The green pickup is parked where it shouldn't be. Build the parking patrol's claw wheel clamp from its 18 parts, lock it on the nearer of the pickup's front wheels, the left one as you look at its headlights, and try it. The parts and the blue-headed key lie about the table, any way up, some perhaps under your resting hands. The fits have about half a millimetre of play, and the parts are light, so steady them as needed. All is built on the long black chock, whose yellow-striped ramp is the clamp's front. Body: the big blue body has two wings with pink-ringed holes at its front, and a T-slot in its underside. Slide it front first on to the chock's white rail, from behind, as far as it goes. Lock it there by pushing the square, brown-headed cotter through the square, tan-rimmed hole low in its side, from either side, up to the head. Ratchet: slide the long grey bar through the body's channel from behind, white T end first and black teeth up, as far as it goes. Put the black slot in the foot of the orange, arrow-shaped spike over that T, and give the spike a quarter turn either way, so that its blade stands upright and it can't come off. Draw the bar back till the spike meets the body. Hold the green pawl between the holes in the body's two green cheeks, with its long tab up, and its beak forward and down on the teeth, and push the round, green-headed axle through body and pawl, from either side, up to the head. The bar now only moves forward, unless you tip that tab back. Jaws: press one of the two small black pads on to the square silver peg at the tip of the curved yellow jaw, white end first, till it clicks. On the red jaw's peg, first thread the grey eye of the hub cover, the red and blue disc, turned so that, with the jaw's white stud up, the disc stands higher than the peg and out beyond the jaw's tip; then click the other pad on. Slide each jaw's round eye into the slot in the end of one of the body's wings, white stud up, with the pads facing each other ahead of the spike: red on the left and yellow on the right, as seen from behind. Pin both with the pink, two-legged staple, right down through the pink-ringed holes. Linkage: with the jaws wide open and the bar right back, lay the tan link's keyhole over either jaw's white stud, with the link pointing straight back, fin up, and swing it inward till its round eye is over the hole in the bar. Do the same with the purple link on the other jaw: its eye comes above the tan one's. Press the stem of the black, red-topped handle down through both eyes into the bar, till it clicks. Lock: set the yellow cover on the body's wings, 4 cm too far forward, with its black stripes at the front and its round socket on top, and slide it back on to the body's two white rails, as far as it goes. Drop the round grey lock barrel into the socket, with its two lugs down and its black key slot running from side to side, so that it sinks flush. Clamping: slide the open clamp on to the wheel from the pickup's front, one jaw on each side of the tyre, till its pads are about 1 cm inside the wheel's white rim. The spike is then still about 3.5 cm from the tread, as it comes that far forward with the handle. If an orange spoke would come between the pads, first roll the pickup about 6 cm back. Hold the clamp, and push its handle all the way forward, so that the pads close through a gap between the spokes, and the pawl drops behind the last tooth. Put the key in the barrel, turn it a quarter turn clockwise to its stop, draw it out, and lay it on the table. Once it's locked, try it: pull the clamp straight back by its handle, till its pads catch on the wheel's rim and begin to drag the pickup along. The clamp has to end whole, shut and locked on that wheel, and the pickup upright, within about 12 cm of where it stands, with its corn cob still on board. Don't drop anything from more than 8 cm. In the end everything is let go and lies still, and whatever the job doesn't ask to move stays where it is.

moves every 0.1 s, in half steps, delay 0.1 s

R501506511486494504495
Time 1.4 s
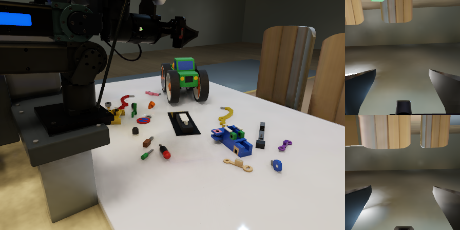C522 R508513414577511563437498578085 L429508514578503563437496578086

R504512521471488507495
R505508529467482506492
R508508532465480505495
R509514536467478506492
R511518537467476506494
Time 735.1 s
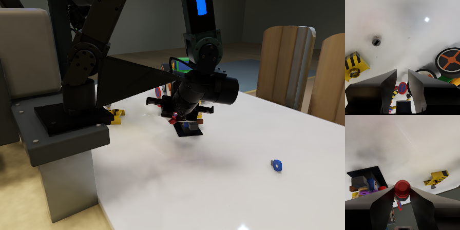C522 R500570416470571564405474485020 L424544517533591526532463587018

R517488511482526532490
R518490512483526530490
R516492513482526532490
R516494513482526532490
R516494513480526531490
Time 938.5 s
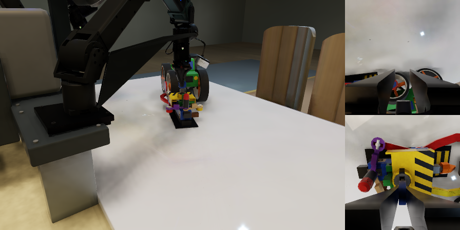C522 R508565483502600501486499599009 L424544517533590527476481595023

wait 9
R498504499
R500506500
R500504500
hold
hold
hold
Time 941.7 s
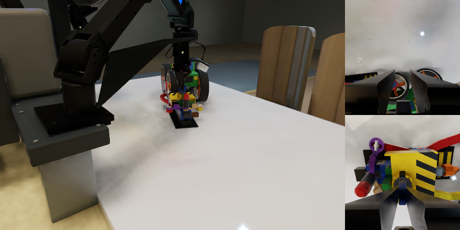C522 R508568483502600501486499599009 L424544517533590527476481595023

R500516500
R500514500
R499514502
R499514502
R500514500
R500514500
R499514502
R499514502
R500514500
R500514500
R499514502
R499514502
R500514500
R499514502
R499514502
R499512502500512500492
R499510502500524500492
R499510502500532500492
R499510502499536502492
R499510502499536502492
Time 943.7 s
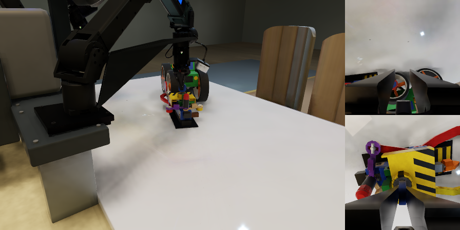C522 R508568483502600501500499600009 L424544517533590527476481595023

R497510500499536502492
R498510499500536503492
R500510500500536503492
R498510499499524502492
R498510499499512502492
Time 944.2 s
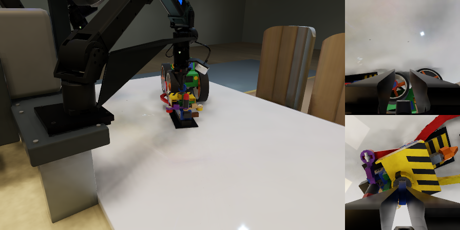C522 R508568484502600501525499597009 L424544517533590527476481595023

R498510499
R498510499
R498510499
R498510499
R498508499
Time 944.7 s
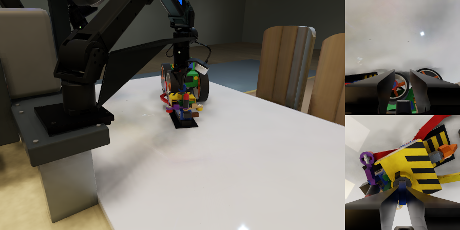C522 R508568484502600501528499596009 L424544517533590527476481595023

R498508499
R498508499
R498508499
R498508499
R498508499
R498508499
R498508499500514500492
R498508499500526500492
R498508499502534501492
R498508499500536503492
R499508502499536502492
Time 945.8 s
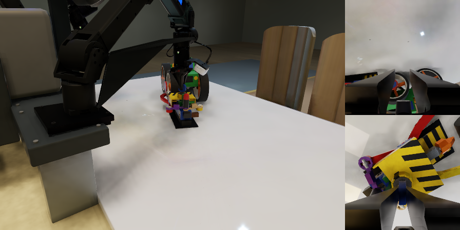C522 R508568484502600501543499590009 L424544517533590527476481595023

R498508499499536502492
R498508499499536502492
R498508499500538503492
R498508499500538503492
R498508499500536503492
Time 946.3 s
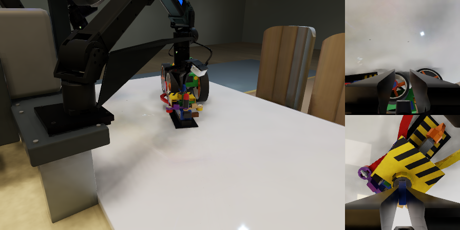C522 R508568484502600500566499575009 L424544517533590527476481595023

R498508499499536502492
R498508499499538502492
R500508497499538502492
R500508497500536503492
R500508497500536503492
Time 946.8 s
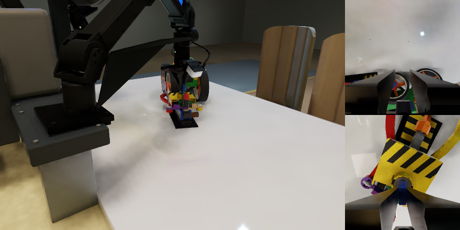C522 R508568484501600500585499553009 L424544517533590527476481595023

R498508499500536503492
R498508499500536503492
R498508499500538503492
R498508499500538503492
R498508499500538503492
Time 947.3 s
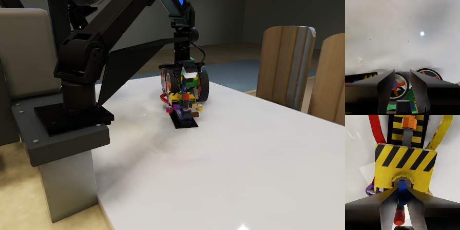C522 R508568484501600500596499528009 L424544517533590527476481595023

R498508499499536504492
R498508499499536504492
R497508497500524503492
R497508497500512503492
R497508497
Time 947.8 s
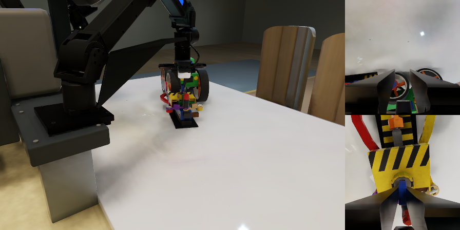C522 R509568485501600500600499505009 L424544517533590527476481595023

R497508497
R497508497
R496508499
R496508499
R496508499
R497508497
R497508497
R497508497
R497508497
R496508499
R497508497499506502492
R497508497499512502492
R500508497499516502492
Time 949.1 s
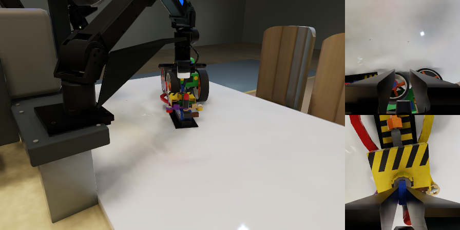C522 R509568485501600500600499502009 L424544517533590527476481595023

R500508497499518502492
R500508497499514502492
R500508497499508502492
R500508497499506502492
R500508497499506502492
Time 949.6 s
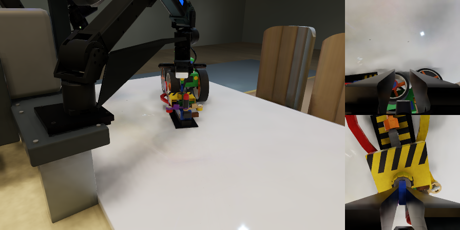C522 R508568485500600500600499496008 L424544517533590527476481595023

R500508497
R498508496
R498508499
R498508499
R500508497
R500508497
R498508499
R498508499
R500508497
R500506497500498500492
R500504500500492500492
R500498500500488500492
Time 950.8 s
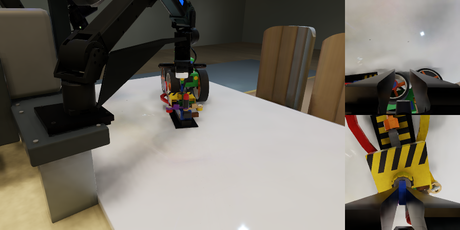C522 R508568485500600500600500496008 L424544517533590527476481595023

R500494500500486500492
R500484500500490500492
R502472501
R503464500
R501458498
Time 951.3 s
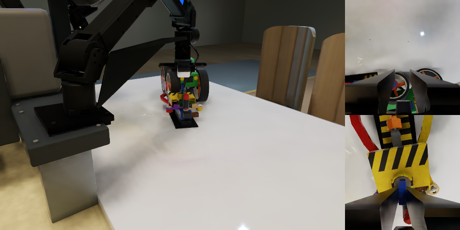C522 R509567485500600499600500502008 L424544517533590527476481595023

R501464498
R500472500
R497482497
R497484497
R497486497
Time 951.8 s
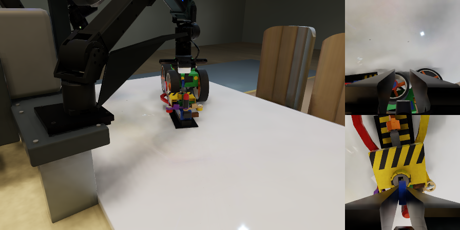C522 R509564485501600500600499502008 L424544517533590527476481595023

R497486497
R497484497
R497486497
R497486497
R497484497
R497484497
R497486497
R497486497
R510478485494498498492
R525470472489496494492
R538486453485494490492
R542508441482492491492
R543518440480490489492
R530506463488492493492
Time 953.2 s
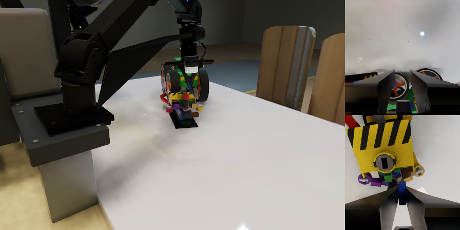C522 R517565476507599490600494505009 L424544517533590527476481595023

R526508462488490493492
R530514450482490493492
R539516439479490491492
R531508455485492493492
R526510452483490496492
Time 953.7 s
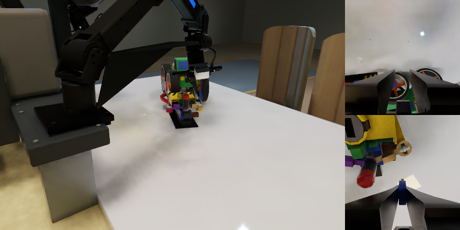C522 R525570465514597478599488512009 L424544517533590527476481595023

R526510446480488496492
R533516431475488496492
R526508449483492496492
R522504451483490496492
R521506442480488496492
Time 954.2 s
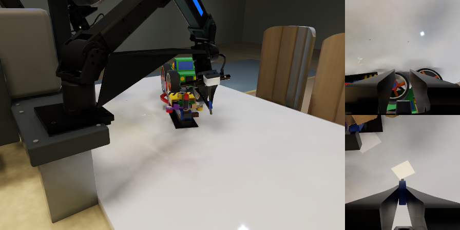C522 R531575452519592465597487519009 L424544517533590527476481595023

R527508429474488497492
R525498450481490498492
R520498450481490498492
R516502439477488500492
R521502427472486500492
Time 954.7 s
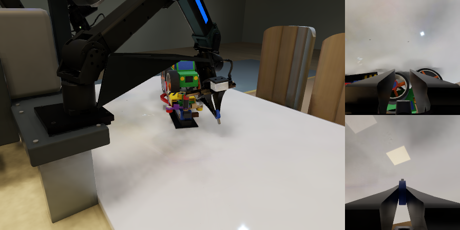C522 R535578439523585453595490528009 L424544517533590527476481595023

R523506426472486500492
R519510435473488501492
R512508448477490502492
R510504459483490502492
R507498472489492501492
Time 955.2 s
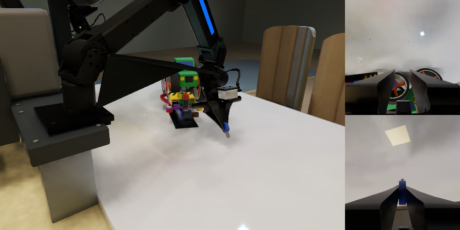C522 R539582424527575440593496537009 L424544517533590527476481595023

R505502484492494501492
R503508490494496501492
R502510491494498501492
R503506493
R503502493494498501492
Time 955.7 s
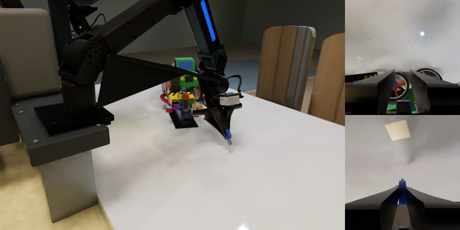C522 R540586420528573437592499539009 L424544517533590527476481595023

R504502495
R504504495
R504500495
R504494498
R503490500
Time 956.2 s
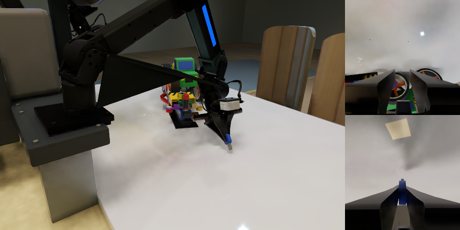C522 R540589419528572436592499539009 L424544517533590527476481595023

R501490498
R501490498
R501488498
R501488498
R501490498
R501490498
R501488498
R501488498
R501488498
R501488498
R501488498
R500490500
R500492500
R502494501
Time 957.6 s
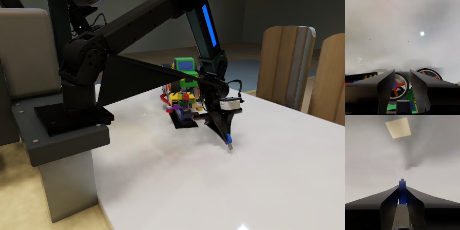C522 R540589419528571436592500539009 L424544517533590527476481595023

R502494501
R502494501
R502496501
R502496501
R502496501
R502496501
R502496501
R502496501
R502496501
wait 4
R499508502
R499514502500498500492
R499518502
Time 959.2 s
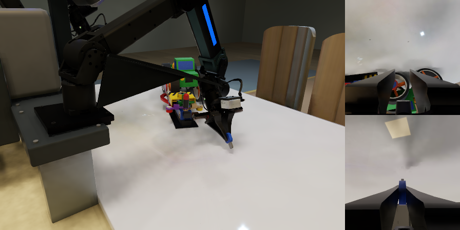C522 R541588419528571436592499540009 L424544517533590527476481595023

R497522500
R497522500
R499522502
R499518502
R497512500
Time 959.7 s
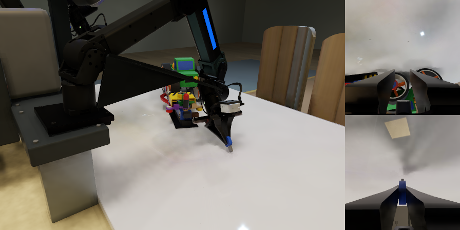C522 R541591419528571436592500540009 L424544517533590527476481595023

R499508502
R499508502
R497508500
R496508499
R496508499
R496508499
R496508499
R496508499
R498506499
